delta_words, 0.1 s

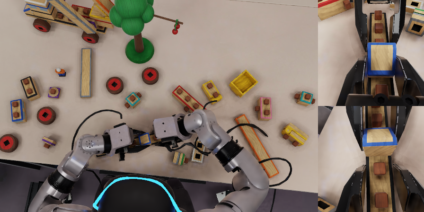R -7 900 155, -70 70 -15, -21 -1 98, 31. L -41 883 147, 86 49 18, 20 1 -98, 31. Camera 917, 0 96 27, 100 0 0

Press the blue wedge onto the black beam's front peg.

R right 1 down 5 near 2 tipnear 1 close 31 L right 1 up 6 tipaway 0 close 31
